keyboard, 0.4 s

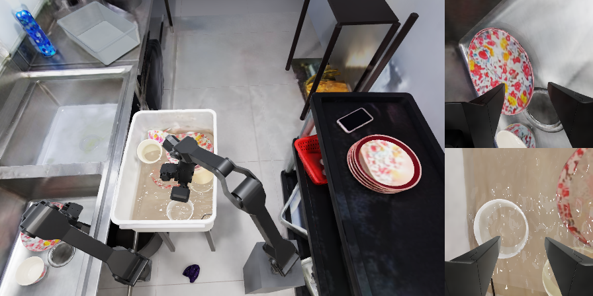R -164 893 360, -26 93 -26, 5 28 96, 49. L -658 1049 271, -51 83 22, 80 55 -23, 51. Camera 920, -1 85 52, 100 1 0

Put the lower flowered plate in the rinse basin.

R> d5 r51 w7 i2 e1 j2 L> d15 r68 w1 e1
